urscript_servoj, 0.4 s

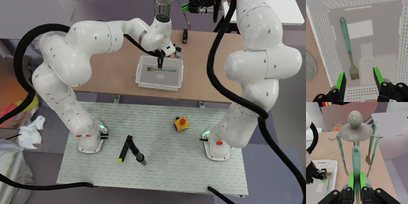R joints 70 11 -69 -101 72 100 -99, 599 -132 352, 7 86 -50, 100 -8 0, 13. L joints -43 9 -4 -115 1 124 47, 400 -17 106, 0 0 -100, -100 4 0, 60. Camera -258 -5 980, 40 2 -91, 6 -100 0
servoj([1.2238, 0.1911, -1.2009, -1.7602, 1.2576, 1.7405, -1.7263]) # right
rq_move(218) # right
servoj([-0.7476, 0.1520, -0.0634, -2.0044, 0.0218, 2.1652, 0.8217]) # left
rq_move(82) # left

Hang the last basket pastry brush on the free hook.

servoj([1.2180, 0.2078, -1.1843, -1.7679, 1.2821, 1.7485, -1.7353]) # right
rq_move(254) # right
servoj([-0.7796, 0.2679, -0.0821, -1.9811, 0.0421, 2.2577, 0.7594]) # left
rq_move(28) # left
